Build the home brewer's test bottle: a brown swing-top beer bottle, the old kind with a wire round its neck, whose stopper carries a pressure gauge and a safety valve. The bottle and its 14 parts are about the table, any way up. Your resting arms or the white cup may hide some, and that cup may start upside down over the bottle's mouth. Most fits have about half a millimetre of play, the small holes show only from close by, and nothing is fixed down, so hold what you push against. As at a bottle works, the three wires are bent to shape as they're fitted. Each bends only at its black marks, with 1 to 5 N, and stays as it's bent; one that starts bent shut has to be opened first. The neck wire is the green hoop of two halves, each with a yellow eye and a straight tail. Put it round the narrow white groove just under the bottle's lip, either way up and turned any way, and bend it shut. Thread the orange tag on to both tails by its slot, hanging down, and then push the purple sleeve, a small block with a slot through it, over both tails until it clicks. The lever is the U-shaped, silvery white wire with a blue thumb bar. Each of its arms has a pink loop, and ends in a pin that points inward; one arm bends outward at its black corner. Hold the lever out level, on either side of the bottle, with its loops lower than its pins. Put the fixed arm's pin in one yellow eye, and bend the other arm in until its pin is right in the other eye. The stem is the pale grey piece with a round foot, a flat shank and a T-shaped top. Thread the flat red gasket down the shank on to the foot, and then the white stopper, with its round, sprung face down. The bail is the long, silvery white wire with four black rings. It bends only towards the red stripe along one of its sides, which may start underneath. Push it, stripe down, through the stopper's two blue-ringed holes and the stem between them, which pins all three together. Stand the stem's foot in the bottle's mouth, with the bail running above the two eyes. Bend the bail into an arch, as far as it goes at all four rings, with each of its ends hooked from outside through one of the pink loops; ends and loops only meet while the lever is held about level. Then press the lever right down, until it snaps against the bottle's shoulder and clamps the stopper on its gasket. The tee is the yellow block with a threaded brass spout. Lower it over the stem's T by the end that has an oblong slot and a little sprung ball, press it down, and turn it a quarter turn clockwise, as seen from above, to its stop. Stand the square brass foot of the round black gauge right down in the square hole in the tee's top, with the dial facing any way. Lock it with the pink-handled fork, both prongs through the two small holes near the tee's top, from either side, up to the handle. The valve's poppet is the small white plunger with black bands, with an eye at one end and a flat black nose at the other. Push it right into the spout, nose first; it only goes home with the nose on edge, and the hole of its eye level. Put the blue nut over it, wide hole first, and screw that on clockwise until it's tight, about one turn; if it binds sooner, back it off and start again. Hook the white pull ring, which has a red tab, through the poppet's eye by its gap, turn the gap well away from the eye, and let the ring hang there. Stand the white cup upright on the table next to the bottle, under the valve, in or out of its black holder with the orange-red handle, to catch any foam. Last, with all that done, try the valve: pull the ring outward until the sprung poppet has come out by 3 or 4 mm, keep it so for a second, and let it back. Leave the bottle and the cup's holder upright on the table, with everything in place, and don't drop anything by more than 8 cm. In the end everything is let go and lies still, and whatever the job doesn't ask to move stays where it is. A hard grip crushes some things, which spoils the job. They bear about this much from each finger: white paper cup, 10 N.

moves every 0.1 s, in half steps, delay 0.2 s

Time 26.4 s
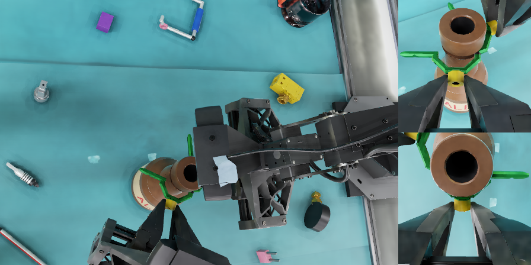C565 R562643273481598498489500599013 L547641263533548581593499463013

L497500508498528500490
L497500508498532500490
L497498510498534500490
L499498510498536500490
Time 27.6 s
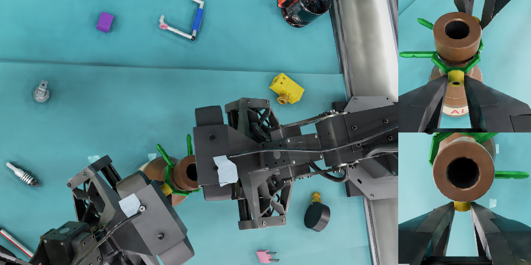C565 R561643273481598498489500599013 L546641268572549549557498418013

L505500507500516500490
L505502509500514500490
L505502509500512500490
L505500509500512500490
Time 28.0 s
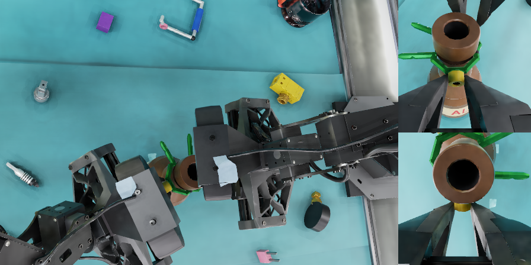C565 R561643273481598498489500599013 L546641268577549541548497412013

L505502509500512500490
L505502509500512500490
L505502509502514502490
L505502509502512500490
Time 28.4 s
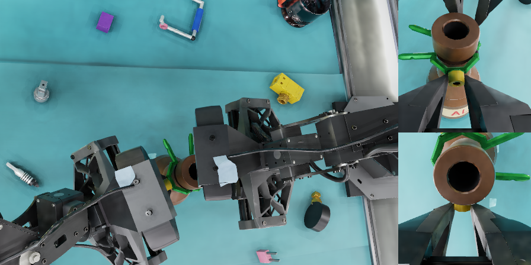C565 R562643273481598498489500599013 L546641269580549535541497409013

L505504509500512500490
L505502507500512500490
L505502507500514502490
L505502507500514502490
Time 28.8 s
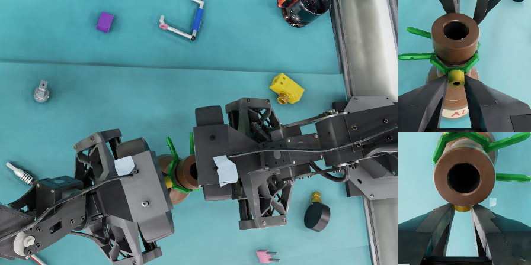C565 R562643273482598498490500599013 L546641270583549529534497406014

L505502507500512500490
L508504505500512500490
L508502505502512500490
R496500500 L508502505502514502490
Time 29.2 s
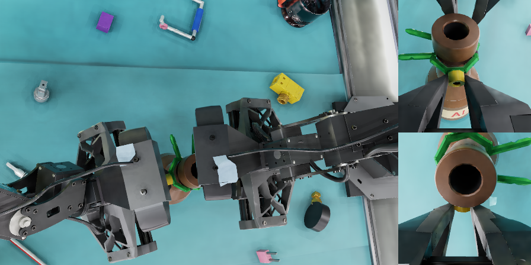C565 R562643273482598498490500599013 L547641270584549522527497404014

R496500502 L508504503502514502490
R494500501 L508504503500514500490
R494500501 L508502501500514500490
R494500501 L506502501502514502490
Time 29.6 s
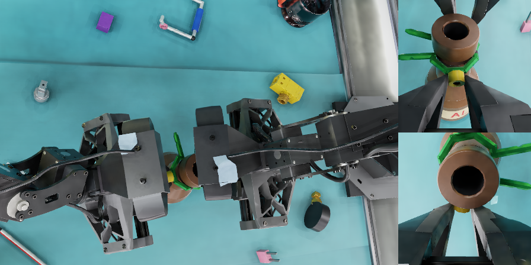C565 R562643273483598497490501599013 L547641271586548515519496402014

R494500501 L508504501504514502490
R494500501 L508504501504514500490
R492500501 L508504499504514500490
R492500501 L508504499504514500490
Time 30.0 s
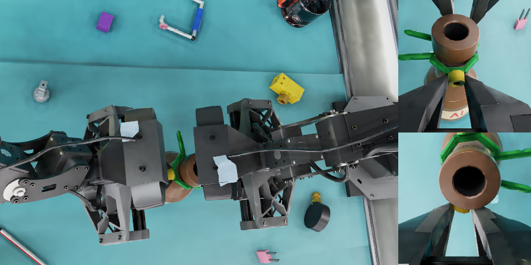C565 R563643273483599497490501600013 L547641272587549510513496401014

R492500501 L508504499504510500490
R492500503 L506504499504506500490
R492500503 L506502497
R493500505 L506504499
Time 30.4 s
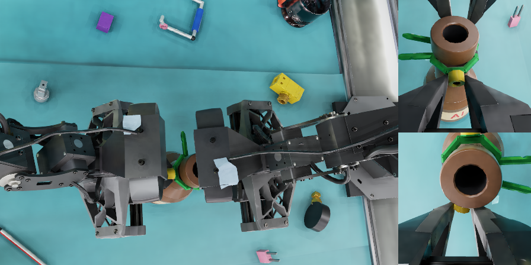C565 R563643273483598497489501599013 L547641272587548504507497400014

R493500505 L506504499
R494500503 L506504499
R494500503 L506504499
R494500503 L506504499
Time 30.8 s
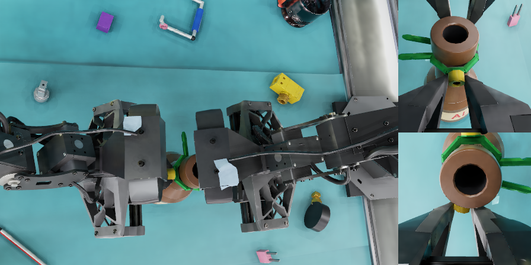C565 R562643272483598497489501599013 L547641272587548504506497400014

R493500505 L506504499
R493500505 L506504499
R493500505 L506504499
R494500503 L506504499
R494500503 L506504499
R494500503500500504514 L506504499500500500514
R493500505500500504513 L506504499498500500513
R496500504500500502510 L506502499498500500510
R499500506 L506502501
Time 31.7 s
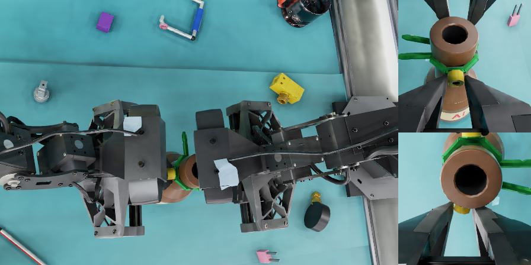C565 R562643272482598497489501599020 L547641272587548504506498400020

R501500506 L506502501
R502500504 L506500501
L504498500
hold
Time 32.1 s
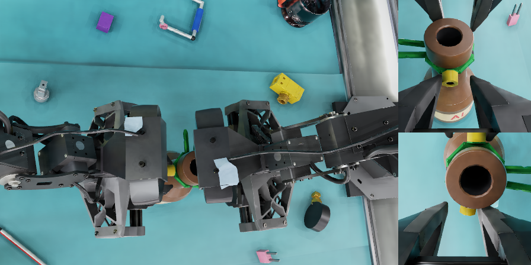C565 R561643273481598497489501599025 L548641272587549503505497400025

hold
hold
hold
hold
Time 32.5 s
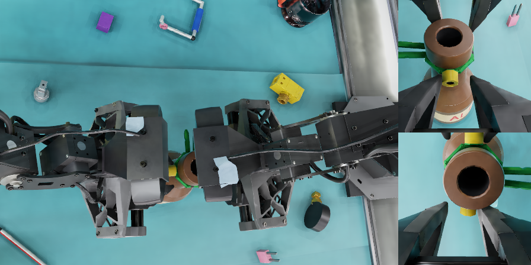C565 R562643273481598497489501599025 L548641272587548503505497400025

R508474503 L480490496502502502500
R516448504 L461484492
R531446507 L448490460507518507500
R545458509498504502500 L443506430515532514500
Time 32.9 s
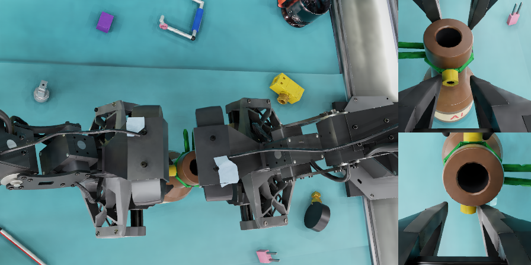C565 R562641273482598497489501599025 L547641272587549504505498400025

R539478512496520498500 L438532389524552521507
R529492515495536493500 L432546368529564525507
R508498519491562487500 L424552365531572526508
R492498521490580485500 L417552370534574524505
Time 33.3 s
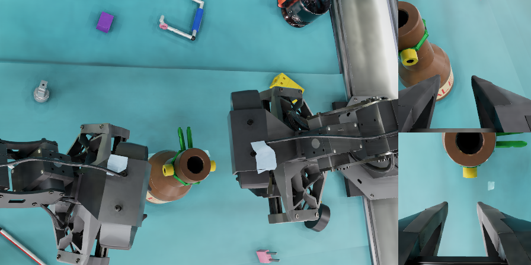C565 R567634275481598497496502600025 L539643259582557491484508402029

R472498521488594485500 L408550381530574521507
R459502522490600485500 L400552387530576521505
R457504522492596485505 L388554401532576524506
R461504522494590485505 L381556411536578524500
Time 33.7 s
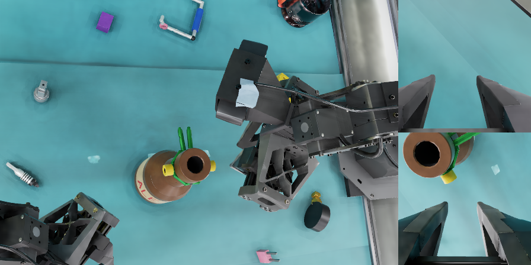C565 R565633279487599499546507588025 L526651237564571471440523423038

R466504520494586485500 L374556434540578520506
R466506520495584487500 L373558450544578519505
R467508523497584488500 L378554475548576517506
R469508523498584486500 L380552491553576516500
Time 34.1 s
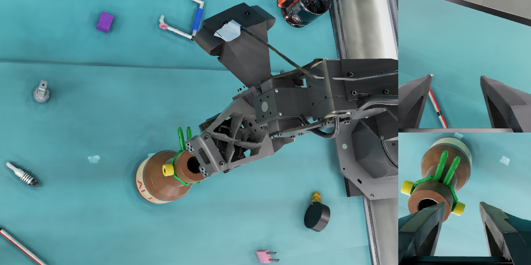C565 R558634283494600499588505548029 L508659222539584463410526465045

R482506514499554490500 L390544510555576512506
R493504507501522494500 L399538521555574508505
R500502500500506498500 L414530535560572504507
L423524546562572503505
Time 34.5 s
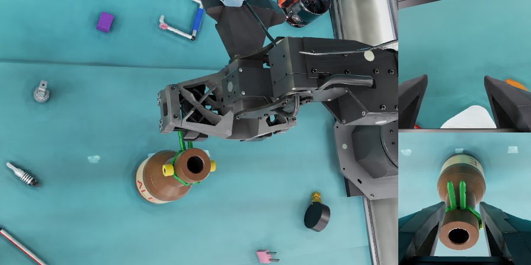C565 R553635286499600499600501508029 L489666219519596479404522517052

R502502498 L440512552563570499506
R504502498 L454502555563570495500
L472502539543544495500
L481504524522520498500
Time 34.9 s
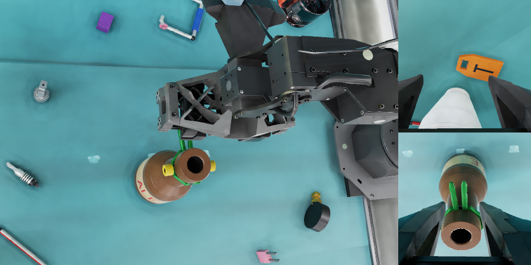C565 R553634286499600499600501506029 L478668226516598507421509561060

L488506517510506501500
L488508515506502503500
L488508515
L489508513
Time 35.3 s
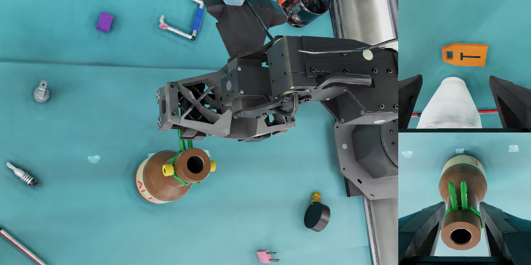C565 R553634286499600499600501505029 L476668228520597516431503572061

L491506509
L493504505
L496502504
L498500502
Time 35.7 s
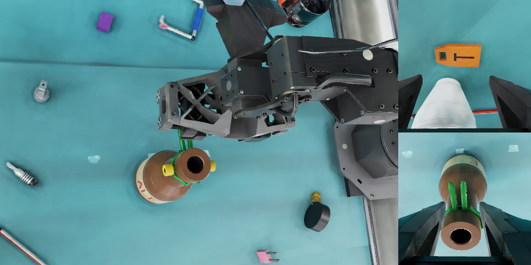C565 R553634286499600499600501505029 L475669229520596518431501572061

L498500500
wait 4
R498502500500496498500 L500502498
R496504498500492498500 L502506498500500502500
R494504497500490498500 L502510498
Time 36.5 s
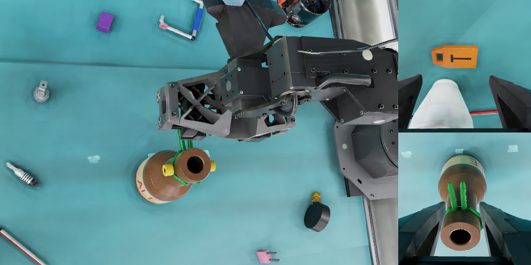C565 R553635286500600499600500505029 L475669230519596518431500572061

R488500495500488502500 L504512498500498504500
R488502495502488502500 L506520501
R489502493502488502500 L508524505
R491508491500490502500 L509526507
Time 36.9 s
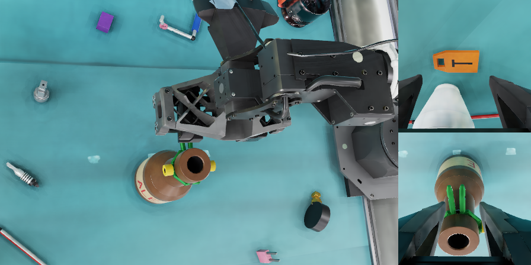C565 R553637286502600500599498510029 L475671229518597517432500573061

R493514491500494504500 L507528509
R494510495 L505520509
R496514496 L505516509
R499516494 L505514509
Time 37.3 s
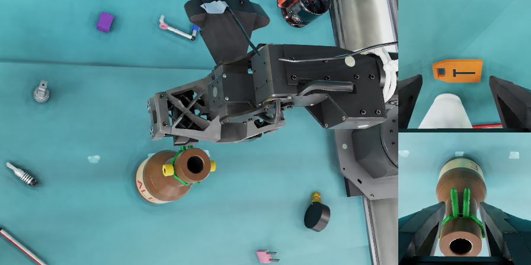C565 R552639286501600500599499513029 L476675229518597517432499573061

R499516494 L507512509
R501514494 L505510509
R501514494 L505510509
R500516496 L505510507
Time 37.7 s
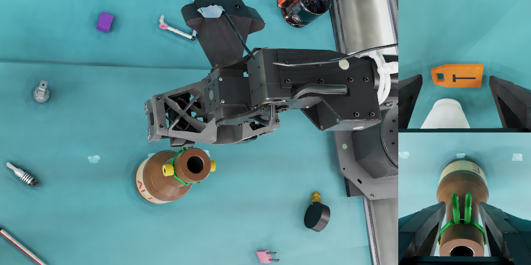C565 R552641286501600500599499513029 L476676229518597517432499573061

R498514496 L505510507
R498510496 L505506507
R500504496 L503504506
R499502494 L503504508
